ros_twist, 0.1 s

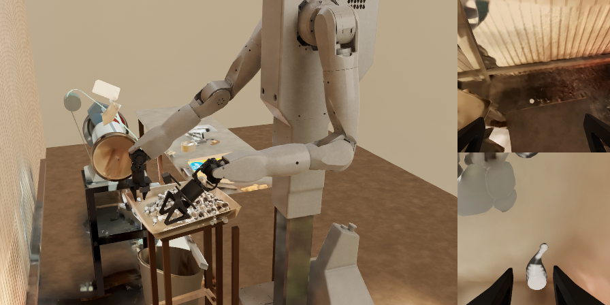R 610 -347 20, 1 -5 -100, 99 15 0, 37. L 596 280 243, 78 7 -62, -2 -99 -13, 89. Base. Camera 797 1555 922, -29 -89 -34, -95 31 0

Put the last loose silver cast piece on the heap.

right_twist: {linear: {x: 0.001, y: -0.005, z: -0.007}, angular: {x: 0.00, y: 0.00, z: 0.00}}
right_gripper: {position: 0.036}
left_twist: {linear: {x: 0.000, y: 0.000, z: 0.000}, angular: {x: 0.00, y: 0.00, z: 0.00}}
left_gripper: {position: 0.089}
cmd_vel: {linear: {x: 0.000, y: 0.000}, angular: {z: 0.00}}
